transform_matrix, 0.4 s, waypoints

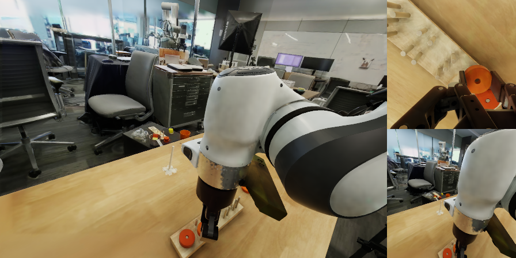R 509 366 40, 0 -1 -100, -68 73 0, 35. Camera 380 560 399, 67 -60 -45, -61 -78 12
matrix: -0.735 -0.679 -0.003 0.509 -0.679 0.734 -0.009 0.366 0.008 -0.004 -1.000 0.040; gripper: 0.035

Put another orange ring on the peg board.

matrix: -0.734 -0.679 0.002 0.511 -0.679 0.734 -0.001 0.367 0.000 -0.002 -1.000 0.039; gripper: 0.000
